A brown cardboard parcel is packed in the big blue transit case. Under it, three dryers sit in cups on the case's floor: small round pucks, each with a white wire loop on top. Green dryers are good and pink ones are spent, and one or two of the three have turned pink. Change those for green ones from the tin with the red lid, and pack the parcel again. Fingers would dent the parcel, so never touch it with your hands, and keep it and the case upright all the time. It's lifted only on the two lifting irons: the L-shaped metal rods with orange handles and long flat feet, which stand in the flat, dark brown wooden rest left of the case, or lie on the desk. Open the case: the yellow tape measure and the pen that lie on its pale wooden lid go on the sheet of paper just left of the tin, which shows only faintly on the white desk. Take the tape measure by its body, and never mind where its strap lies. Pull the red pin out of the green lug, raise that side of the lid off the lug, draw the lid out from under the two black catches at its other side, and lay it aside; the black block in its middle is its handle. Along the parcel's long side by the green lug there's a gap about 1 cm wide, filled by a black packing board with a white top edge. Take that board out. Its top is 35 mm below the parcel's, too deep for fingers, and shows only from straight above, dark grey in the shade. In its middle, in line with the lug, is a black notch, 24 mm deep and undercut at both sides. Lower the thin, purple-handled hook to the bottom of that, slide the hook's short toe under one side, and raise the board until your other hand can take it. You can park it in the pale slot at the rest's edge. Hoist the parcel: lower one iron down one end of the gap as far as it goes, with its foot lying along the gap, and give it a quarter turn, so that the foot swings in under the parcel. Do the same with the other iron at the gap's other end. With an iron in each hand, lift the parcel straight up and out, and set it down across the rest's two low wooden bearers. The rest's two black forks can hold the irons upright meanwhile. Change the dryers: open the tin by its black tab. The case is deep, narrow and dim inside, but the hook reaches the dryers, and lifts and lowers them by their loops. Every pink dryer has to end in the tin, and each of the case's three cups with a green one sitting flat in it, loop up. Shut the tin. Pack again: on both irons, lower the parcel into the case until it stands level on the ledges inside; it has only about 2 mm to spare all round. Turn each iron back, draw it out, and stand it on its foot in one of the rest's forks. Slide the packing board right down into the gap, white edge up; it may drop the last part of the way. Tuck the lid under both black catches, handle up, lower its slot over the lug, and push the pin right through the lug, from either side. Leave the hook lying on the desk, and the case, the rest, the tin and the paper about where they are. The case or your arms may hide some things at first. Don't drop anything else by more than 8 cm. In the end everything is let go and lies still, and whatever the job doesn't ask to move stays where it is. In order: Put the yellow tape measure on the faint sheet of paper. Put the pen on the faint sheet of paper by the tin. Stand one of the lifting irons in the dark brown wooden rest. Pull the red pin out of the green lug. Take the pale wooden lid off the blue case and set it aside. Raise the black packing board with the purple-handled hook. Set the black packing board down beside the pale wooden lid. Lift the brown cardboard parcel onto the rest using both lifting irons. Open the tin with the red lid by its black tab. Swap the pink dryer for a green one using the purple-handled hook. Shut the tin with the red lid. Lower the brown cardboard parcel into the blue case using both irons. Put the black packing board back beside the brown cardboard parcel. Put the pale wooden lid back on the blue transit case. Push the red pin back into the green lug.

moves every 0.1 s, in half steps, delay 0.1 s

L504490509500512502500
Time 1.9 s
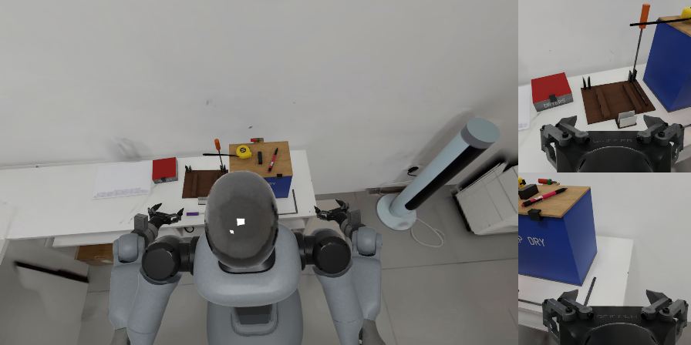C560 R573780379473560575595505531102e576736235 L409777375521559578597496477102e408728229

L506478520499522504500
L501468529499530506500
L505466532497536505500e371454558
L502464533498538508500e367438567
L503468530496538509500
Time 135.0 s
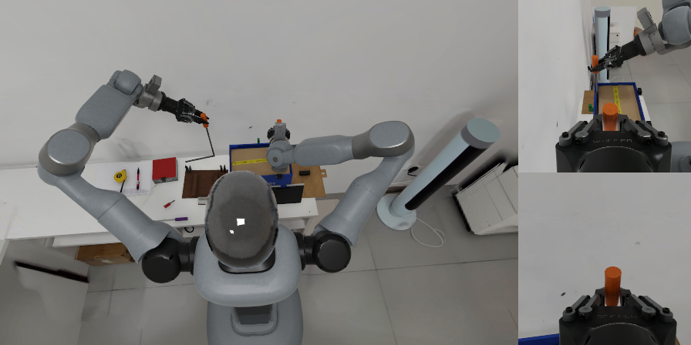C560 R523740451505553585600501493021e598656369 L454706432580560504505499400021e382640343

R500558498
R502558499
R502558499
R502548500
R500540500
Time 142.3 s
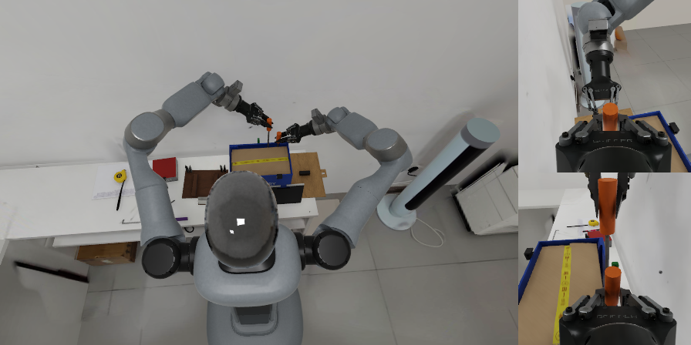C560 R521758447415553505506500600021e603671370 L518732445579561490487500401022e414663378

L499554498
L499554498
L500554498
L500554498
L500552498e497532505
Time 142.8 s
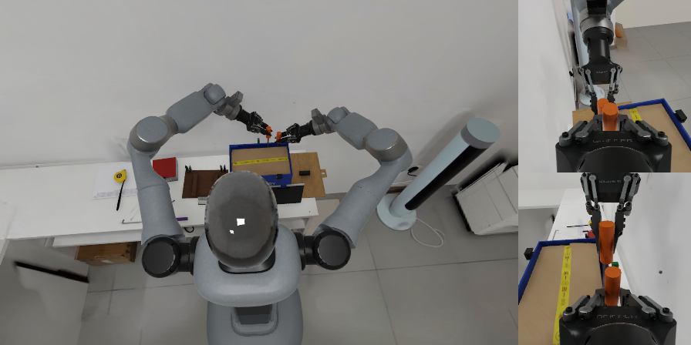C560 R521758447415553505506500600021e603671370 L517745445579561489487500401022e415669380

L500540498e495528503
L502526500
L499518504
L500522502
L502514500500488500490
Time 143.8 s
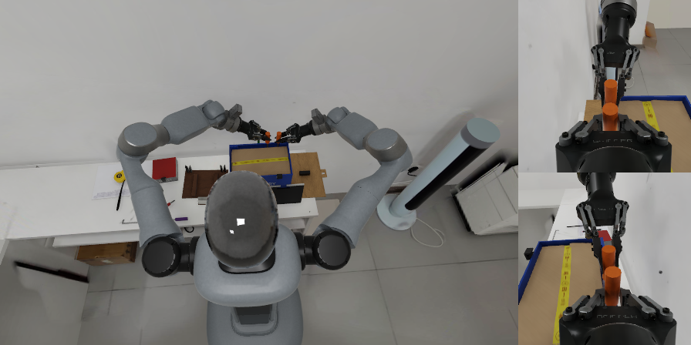C560 R521758447415553505506500600021e603671370 L516753447579561512514500401022e404670375

L492500492498472500490
L492500492498470500490
L490498491500470500490
L488500491500472500490
L486500490498472500490
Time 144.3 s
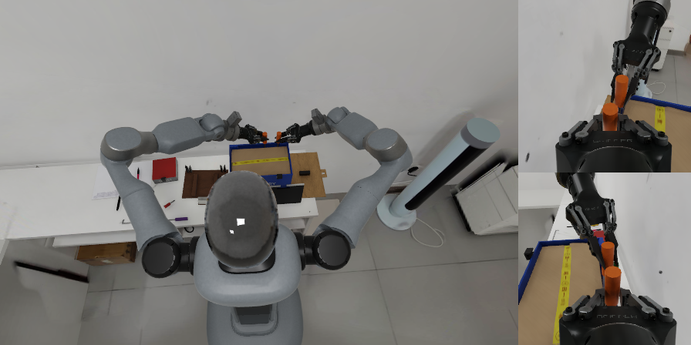C560 R521758447415553505506500600021e603671370 L512753448572561533542500409022e394668370

L483500492498470500490
L483498492500470500490
L480498489500470500490
L478500491498472500490
L478500491498472500490
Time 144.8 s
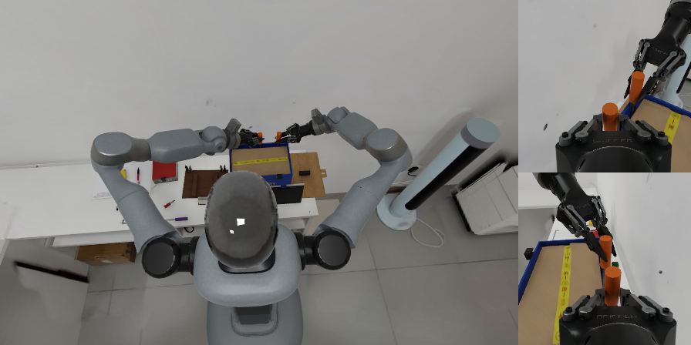C560 R521758447415553505506500600021e603671370 L505754449559561553567500425022e389668367

L475498494500470500490
L475500492500470500490
L471502493500472500490
L469500493498472500490
L465500494498470500490
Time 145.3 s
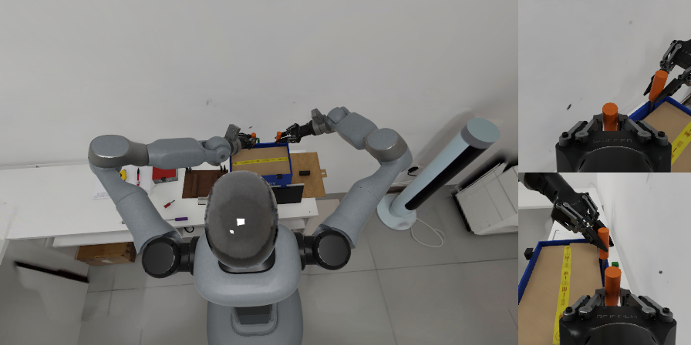C560 R521758447415553505506500600021e603671370 L496753449541562567585500448022e388669366

L466500494500470500490
L465504494500470500490
L467502492500474500490
L483500494500486500490
L487500495500488500490
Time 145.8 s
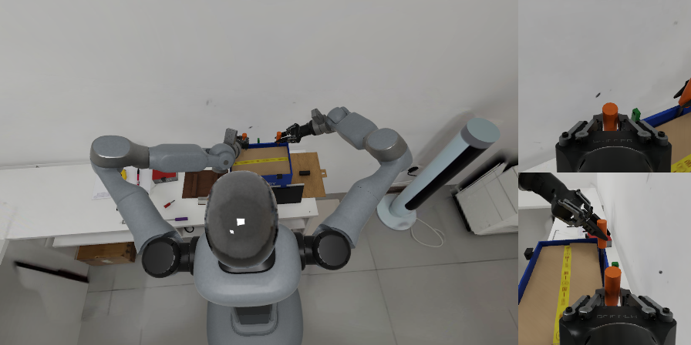C560 R521758447415553505506500600021e603671370 L487753449523561576595501470022e389670367

L482502496498486500490
L483502494498488500490
L487500495500490498490
L491502496500492500490
L493502496500492500490
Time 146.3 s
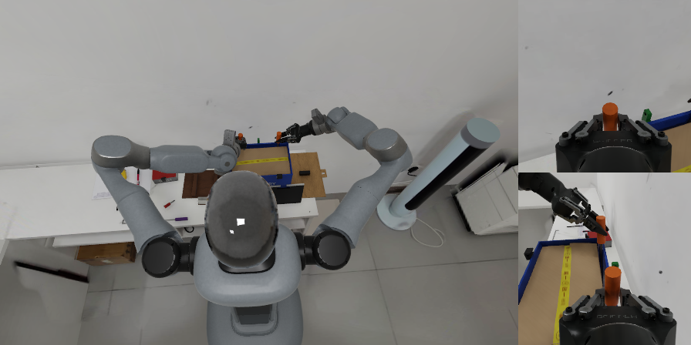C560 R521758447415553505506500600021e603671370 L481753449515561578598500481022e389671367

L495500497500494500490
L493502494498494500490
L493502496500494500490
L497500497500496500490
L501502496
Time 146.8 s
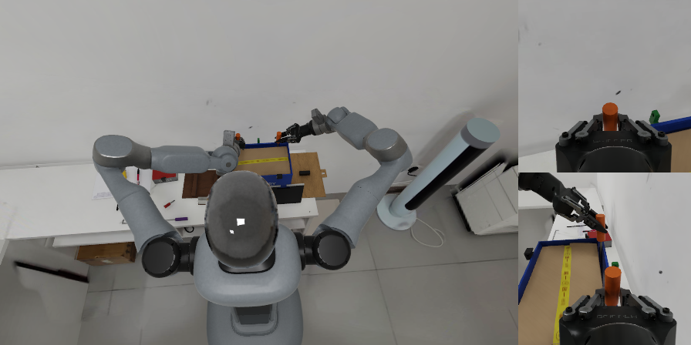C560 R521758447415553505506500600021e603670370 L479753448510561578599500487022e390671368

L503502497
L505500497
L504500499
L503502497
L502502499
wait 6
R502494500 L502496499
R502490500 L500490498
R501482502 L500480500
R501474502 L500472500
R501462502 L499462504
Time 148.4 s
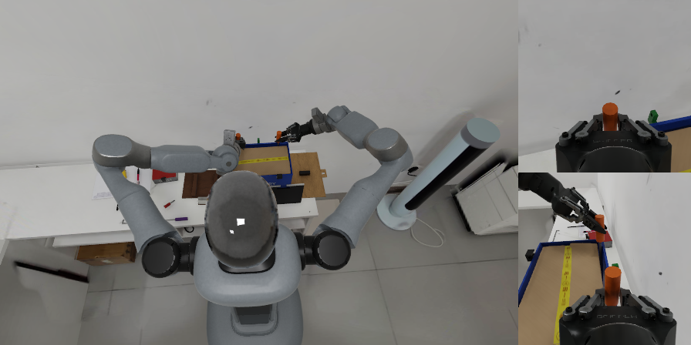C560 R521756447416553505506500600021e603669370 L479751448510562578599500487022e390669367

R501456504 L499456504
R501450504 L499450504
R500448502 L497448503
R500446502 L497446503
R500446500 L498444501
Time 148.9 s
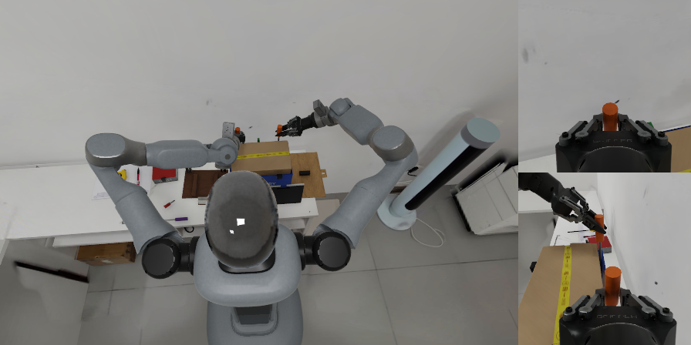C560 R521745447416553505506500600021e605664367 L479740449510562578599500487022e388664365

R502446500 L500444502
R502446500 L500444502
R500446502e512488482 L498446501
R500446502e512488482 L497444503
R500444502 L497444503
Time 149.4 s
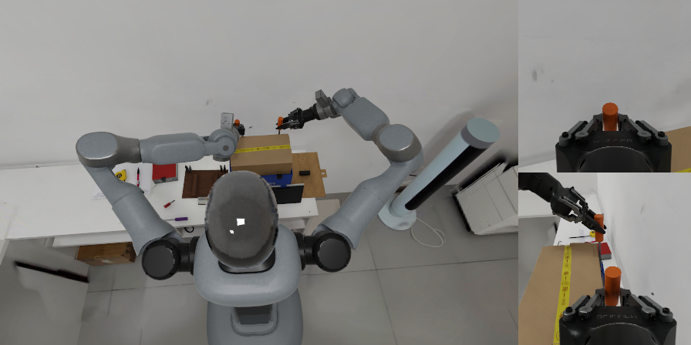C560 R521732447416553505506501600021e606659364 L480727448510562578599500487022e387658362

R500444500 L497444505
R500444500 L495444505
R500446500 L495444503
R501446502 L497444503
R501444502 L497444503
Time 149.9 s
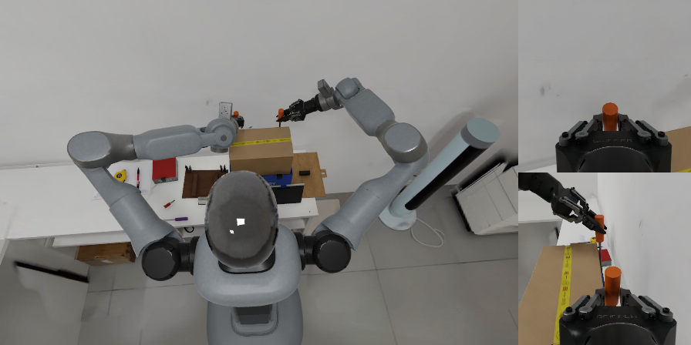C560 R521719447416553504506501600021e606655362 L480714448510562578599500487022e387653359

R501444502 L497444505
R500446502 L497444503
R500452502 L498450501
R500458500 L498456501e497498495
R498468500 L498468500e496504499
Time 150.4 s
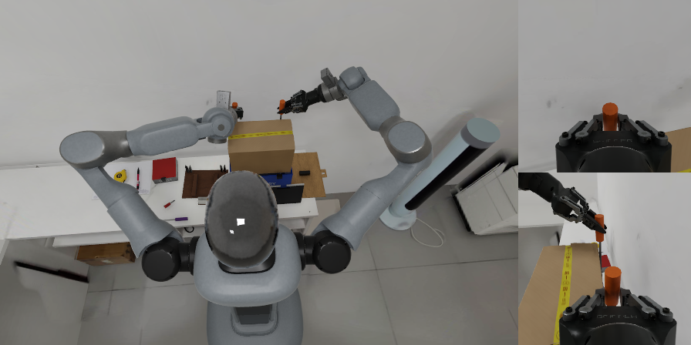C560 R521708447415553505506500600021e606652360 L480702448510562578599501487022e387649356

R498478500 L498478501
R500488500e507504496 L498488501
R500492500e507506496 L498492501
R502496500 L498494500
L498496500
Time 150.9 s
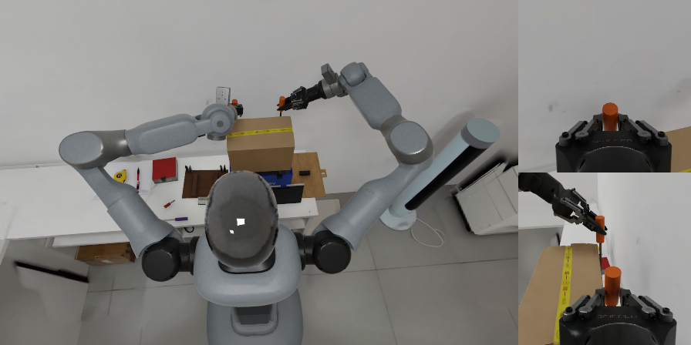C560 R521705447415553505506500600021e606651359 L480700448510562578599500487022e386650356

L498496501
L498496501
L498496500
L498496500
L498496501
L498496501
L498496500
L498496500
L498496501
R492500500 L492496500
R486500499 L484494500
R468498497 L469492499
R452496495500500500490 L457492498
R440494492 L447494498
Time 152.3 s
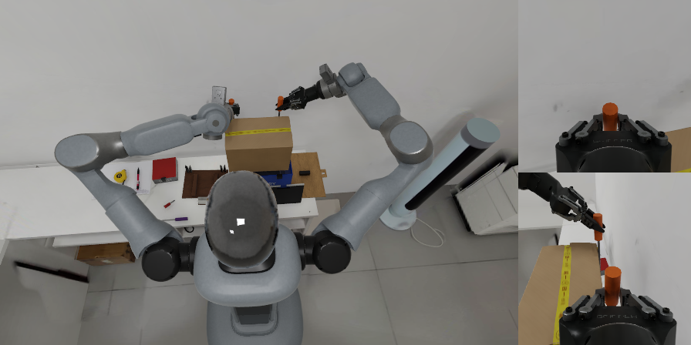C560 R517705448416553506507500600021e606651360 L474699448510562578599500487022e382651353

R437492489 L443496497
R434494491500500500490 L441496498502502500490
R434496491 L441496498
R435498489 L441498496
R436498491 L443498497
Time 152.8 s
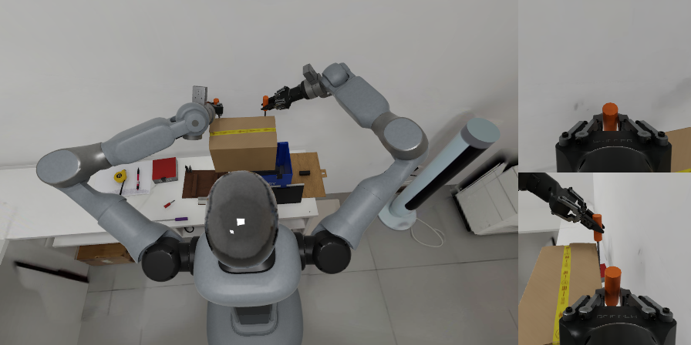C560 R502703447416553507508500600021e602648362 L459698448511561578599501486022e372656343

R436500491 L441498498
R436502491500500500490e484502515 L441498498500502498490
R436502491e484504515 L441498498
R434500491 L441500498e476506453
R434500491 L443500499e480502454
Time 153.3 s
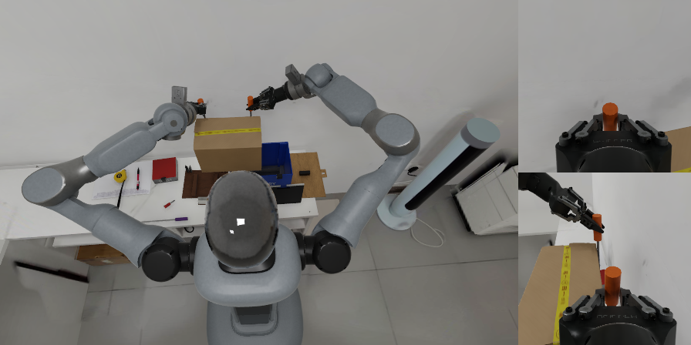C560 R487703446416553508509499600021e596648366 L445698448512561578599500485022e364662333

R436502491500500500490 L438498500
R436502491 L438498502
R437502489 L438498500500500500490
R437502489 L440498500
R436502491498500500490 L438498500e485506458
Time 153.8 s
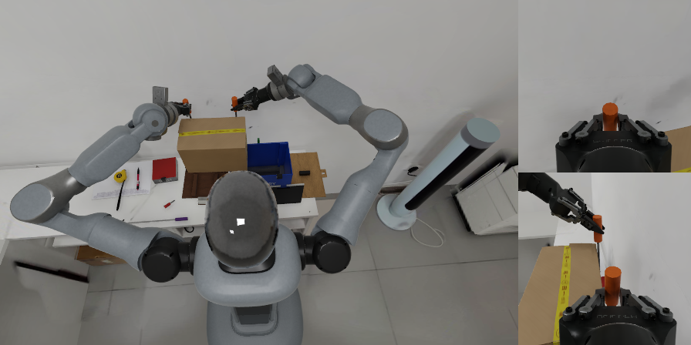C560 R472703445416553509510499600021e589647370 L430698447513561578599500484021e359665322

R436502493 L438498500500500500490e492480449
R438500494 L436498499
R439500496e471506518 L434500501
R437500495500500500490e471508518 L436500501500500500490
R438502494 L436500499
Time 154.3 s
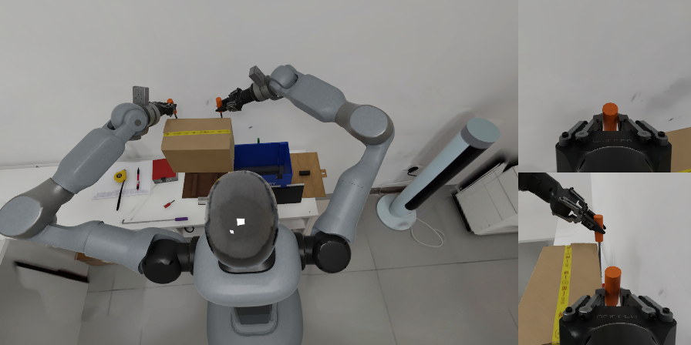C560 R457703445416553509511500599021e581647374 L416699447514561578598500482021e357662312

R438502492500500502490 L436500499
R456508496 L454506502
R470514495 L471512501
R486524499 L486524499e505482487
R488532497 L492530498e509472488
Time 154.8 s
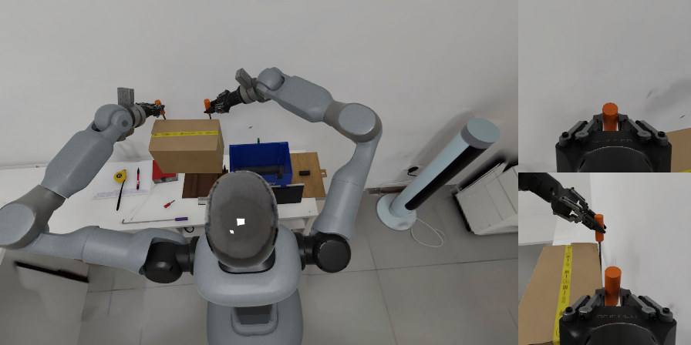C560 R448706444415553510511500599021e576649378 L406701447514561578599500483021e358659306

R495548497 L497544497
R496560493 L500554498
R497566493e507536514 L502562499e504488501
R497564493e507540514 L502562499e510476502
R499558494 L501558496
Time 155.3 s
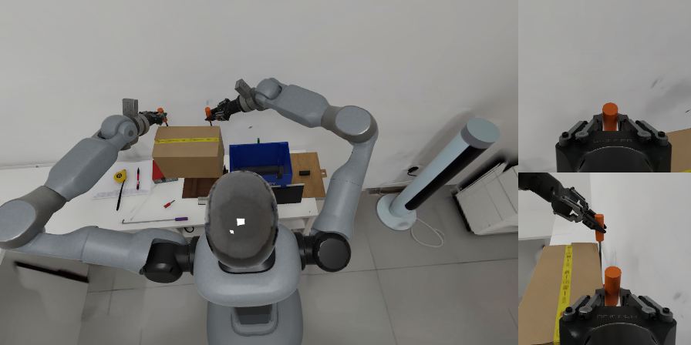C560 R448719444416553510511500599021e575655380 L406714447513561578599500483021e358656306

R499558494 L503558497
R503562497 L507560497
R505562497 L507562497e505492515
R503562495 L507562497e506492518
R503562495 L505560495
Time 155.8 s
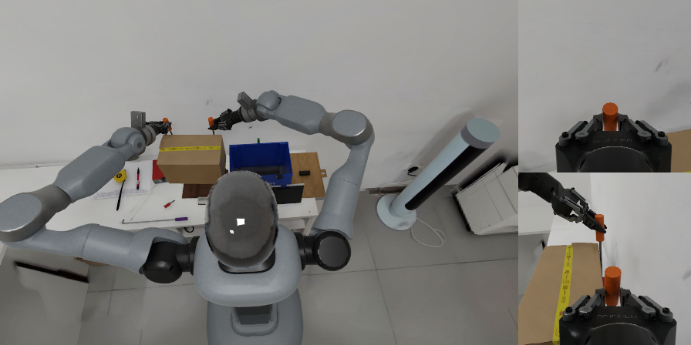C560 R448734444415553510511500599021e576663383 L407729447513561578599500483021e359656309

R503562495e506540510 L507560496
R503562497e506542510 L505560497
R502558499 L504558499
R500556498 L502556500
R500552498 L500550500
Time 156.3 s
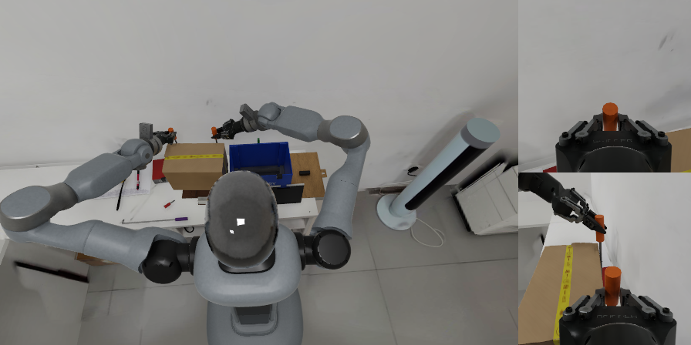C560 R450749444415553510511500599021e576672385 L408744447514561578599500483021e359657314

R497548497 L500542500
R497544497 L501536502
R497540497 L500536502
R497538497e499530504 L498534501
R497536497e499530504 L500530502
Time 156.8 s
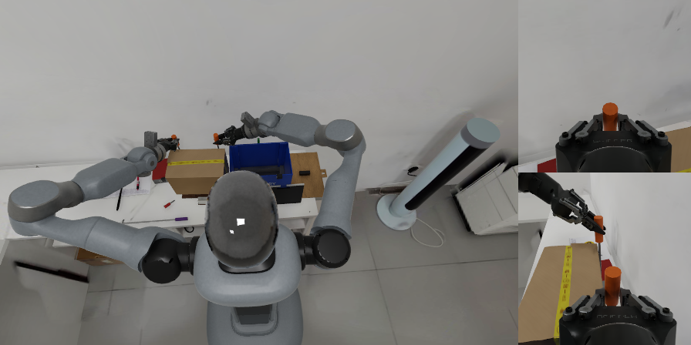C560 R450759444416553509511500599021e575678386 L408755447514562578599500483021e360659319

R497522497 L500516502
R496514499 L500510502
R496512499 L499510504
R495516497 L500514502
R497518497 L501512502
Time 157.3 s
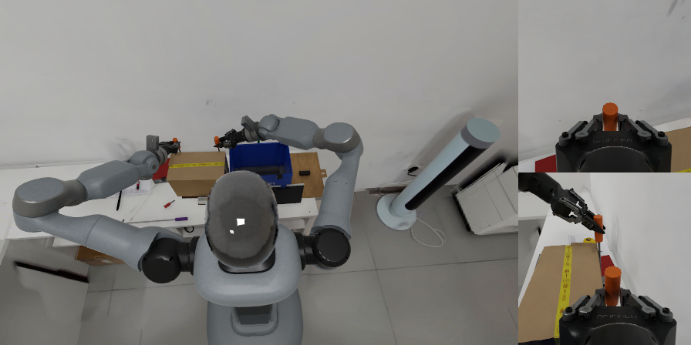C560 R450764444416553509511500599021e574682387 L408760446513562578599500483021e360660322

R497512497 L501506504
R497510497 L500506502
R495510497 L499506504
R495512497 L500506502
R496512499 L501504504
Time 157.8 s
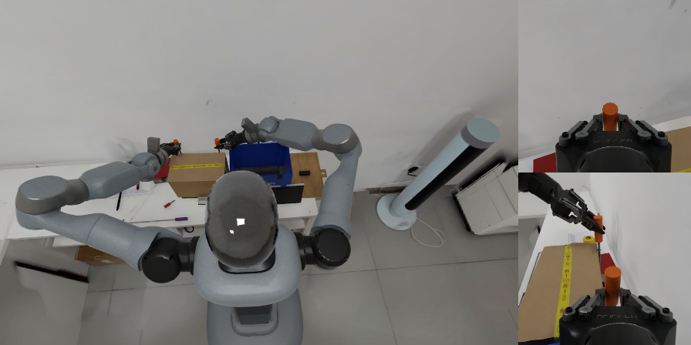C560 R450767444416553509511500599021e574683387 L408762447513562578599500483021e361661324

R496510501 L501506506
R498508501 L501504506
R496506499 L501502506
R496504499 L499500506
R497504495e493492503
